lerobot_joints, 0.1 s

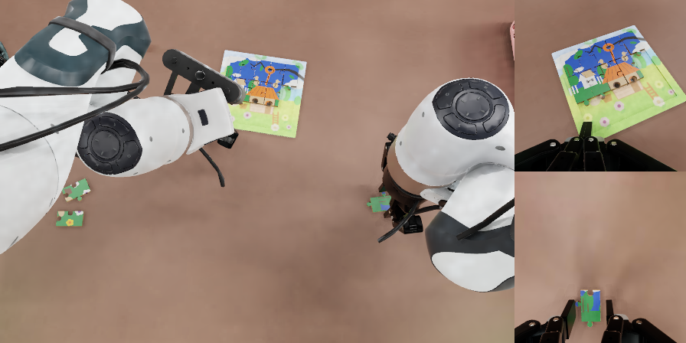R joints 49 6 -1 -159 -5 167 136, 246 -236 27, 3 -1 -100, -99 -15 -3, 38. L joints -100 46 52 -129 52 199 -90, 386 46 20, 49 -26 -83, -52 -86 -3, 0. Camera -4 -24 866, 33 0 -94, 3 -100 1
{"right_j1.pos": 48.9, "right_j2.pos": 6.2, "right_j3.pos": -0.8, "right_j4.pos": -159.5, "right_j5.pos": -5.5, "right_j6.pos": 166.5, "right_j7.pos": 136.2, "right_grip.pos": 42, "left_j1.pos": -99.7, "left_j2.pos": 46.3, "left_j3.pos": 51.7, "left_j4.pos": -129.0, "left_j5.pos": 51.5, "left_j6.pos": 198.6, "left_j7.pos": -89.7, "left_grip.pos": 0}

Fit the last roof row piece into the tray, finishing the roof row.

{"right_j1.pos": 48.5, "right_j2.pos": 6.4, "right_j3.pos": -0.5, "right_j4.pos": -159.4, "right_j5.pos": -4.5, "right_j6.pos": 167.5, "right_j7.pos": 135.5, "right_grip.pos": 42, "left_j1.pos": -99.7, "left_j2.pos": 46.3, "left_j3.pos": 51.7, "left_j4.pos": -129.0, "left_j5.pos": 51.5, "left_j6.pos": 198.6, "left_j7.pos": -89.7, "left_grip.pos": 0}
